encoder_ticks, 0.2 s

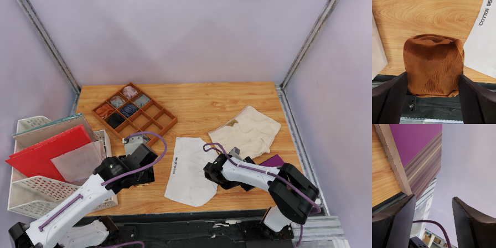R joints 49 94 52 -84 51 43, 172 -292 124, 34 -79 -50, 21 -46 86, 50. L joints -46 65 63 -66 -22 -47, 183 172 182, 49 1 -87, 9 -100 4, 58. Camera -90 32 979, 52 -4 -85, -4 -100 2
2601,3121,2642,1088,2628,2534,50,1525,2791,2762,1297,1801,1512,58

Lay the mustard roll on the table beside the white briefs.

2601,3121,2642,1088,2628,2534,50,1430,2748,2609,1322,1791,1458,48
